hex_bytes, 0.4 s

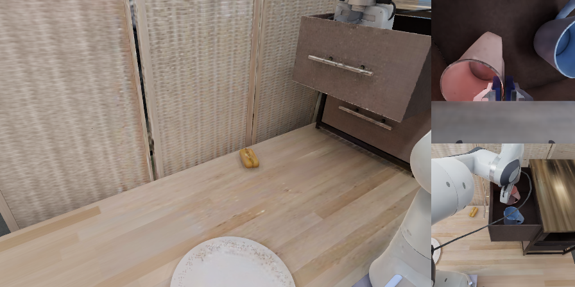R 408 206 861, 0 100 0, 25 0 -97, 4. Camera 567, 0 52 85, 100 0 0

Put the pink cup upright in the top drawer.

8037FF88A800800800FFF
